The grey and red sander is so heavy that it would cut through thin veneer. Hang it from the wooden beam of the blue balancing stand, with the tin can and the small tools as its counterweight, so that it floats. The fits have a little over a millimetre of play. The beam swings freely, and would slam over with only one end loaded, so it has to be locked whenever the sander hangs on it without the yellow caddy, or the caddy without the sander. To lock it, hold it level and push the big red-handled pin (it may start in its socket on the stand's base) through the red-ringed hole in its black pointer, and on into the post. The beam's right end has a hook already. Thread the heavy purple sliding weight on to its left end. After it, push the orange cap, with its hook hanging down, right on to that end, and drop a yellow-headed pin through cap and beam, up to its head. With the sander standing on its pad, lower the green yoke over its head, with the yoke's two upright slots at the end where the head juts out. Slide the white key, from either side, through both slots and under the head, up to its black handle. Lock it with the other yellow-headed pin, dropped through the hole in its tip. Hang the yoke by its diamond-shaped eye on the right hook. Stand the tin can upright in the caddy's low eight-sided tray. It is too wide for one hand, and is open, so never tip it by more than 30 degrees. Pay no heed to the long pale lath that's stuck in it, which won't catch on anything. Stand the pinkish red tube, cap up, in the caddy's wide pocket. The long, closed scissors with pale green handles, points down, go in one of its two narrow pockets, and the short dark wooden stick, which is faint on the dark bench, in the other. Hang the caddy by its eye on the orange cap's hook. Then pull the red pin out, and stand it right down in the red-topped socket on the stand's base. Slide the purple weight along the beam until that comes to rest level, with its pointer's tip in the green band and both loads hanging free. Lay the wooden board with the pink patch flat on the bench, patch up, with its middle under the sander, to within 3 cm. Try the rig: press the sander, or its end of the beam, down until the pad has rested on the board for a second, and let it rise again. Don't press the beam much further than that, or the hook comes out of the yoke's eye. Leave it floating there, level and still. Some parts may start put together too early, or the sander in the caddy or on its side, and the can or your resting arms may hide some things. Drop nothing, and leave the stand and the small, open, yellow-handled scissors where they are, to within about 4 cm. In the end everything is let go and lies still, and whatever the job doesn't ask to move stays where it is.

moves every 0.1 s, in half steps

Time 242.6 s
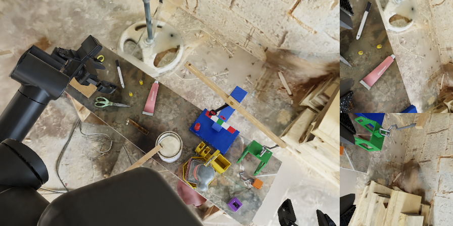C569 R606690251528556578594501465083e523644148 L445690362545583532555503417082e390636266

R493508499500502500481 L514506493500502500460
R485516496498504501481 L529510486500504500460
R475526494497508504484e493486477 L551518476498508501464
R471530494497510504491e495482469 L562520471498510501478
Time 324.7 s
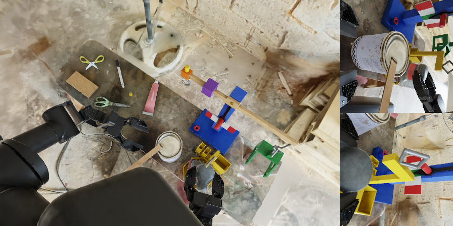C569 R535723280518540590596513475071e561645167 L477722307581554478474500403058e390635266

R493470514492500493490
R491466519495500494490
R491460524498500496490
R494468520
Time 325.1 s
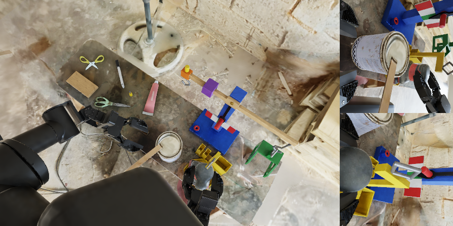C569 R534720281520546586596507474071e563644168 L477722307581554478474500403058e390635266

R499476516
R500482513
R499482512
R500482513
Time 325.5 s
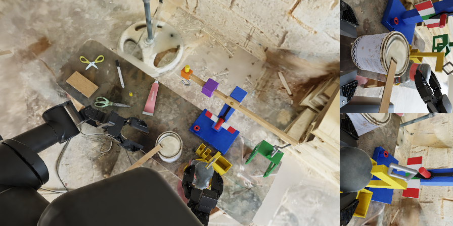C569 R534719281520546587596507474071e564643168 L477722307581554478474500403058e390635266

R501484511
R500486509
R500486509
R500486509
R508486498
R516486488504502498490
R529486469501506497490
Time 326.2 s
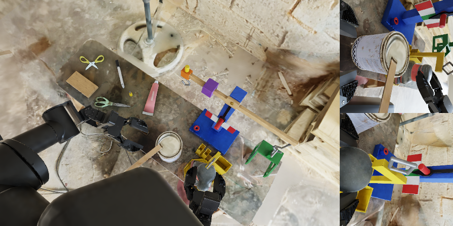C569 R536719280521546586596506473071e565643167 L477722307581554478474500403058e390635266

R534484460498508496490
R547482458498508496490
R552482465499506498490
R563484475502506499490
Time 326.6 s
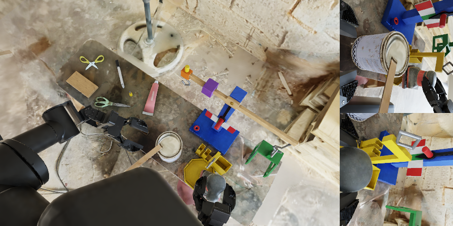C569 R547718269527548583595503468071e570637160 L477722307581554478474500403058e390635266

R570484485504506498490e518476472
R547486496e509486481
R550488499
R559488499502502499490
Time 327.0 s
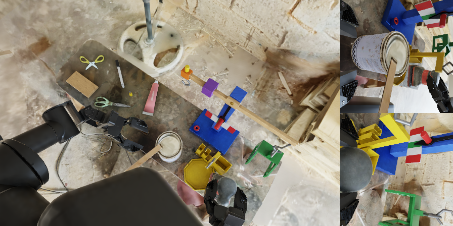C569 R554718267527548583594503467071e572634157 L477722307581554478474500403058e390635266

R561488498
R559484503
R563486502504502500490
R562488500
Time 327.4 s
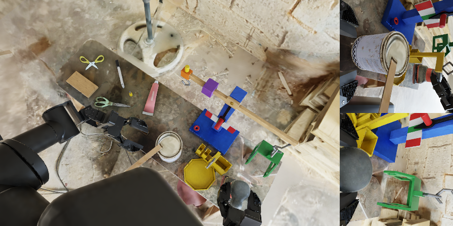C569 R568718264530549582594501465071e576629155 L477722307581554478474500403058e390635266

R557490504503504496490
R549492506
R544492504e500496491
R528504507e488510497
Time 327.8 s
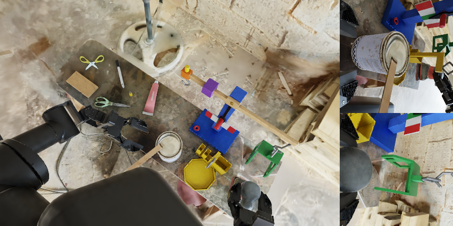C569 R576719264531549582593501464071e577628154 L477722307581554478474500403058e390635266

R510518507
R505516502
R509508505
R504504509
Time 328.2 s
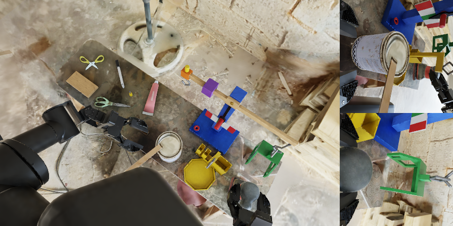C569 R577723263531549581593501464071e575631155 L477722307581554478474500403058e390635266

R502502510
R505500506
R503500507
R503500507
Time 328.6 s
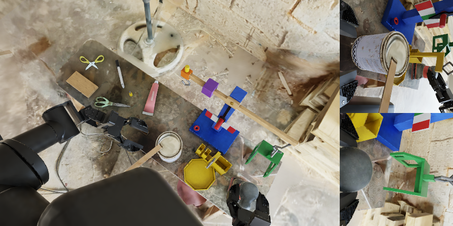C569 R577726263531549581593501464071e574632156 L477722307581554478474500403058e390635266

R503500505
R503500501
R503500501
R503498501
